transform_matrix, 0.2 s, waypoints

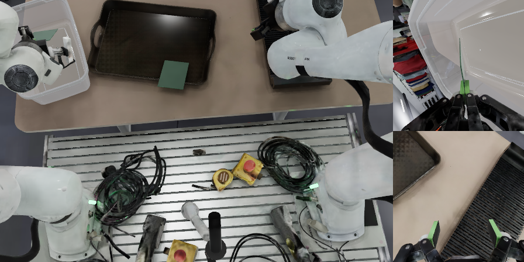R 479 -227 120, 49 18 -85, 58 -80 17, 84. L 486 487 93, 72 27 -64, -65 -6 -76, 2. Camera -174 13 1043, 33 -1 -94, -7 -100 -2
right matrix: 0.648 0.583 0.490 0.479 0.579 -0.795 0.179 -0.227 0.494 0.168 -0.853 0.120; gripper: 0.084
left matrix: 0.239 -0.651 0.721 0.486 -0.962 -0.055 0.269 0.487 -0.135 -0.757 -0.639 0.093; gripper: 0.002

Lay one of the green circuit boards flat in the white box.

left matrix: 0.237 -0.649 0.723 0.486 -0.962 -0.053 0.268 0.487 -0.136 -0.759 -0.637 0.087; gripper: 0.000
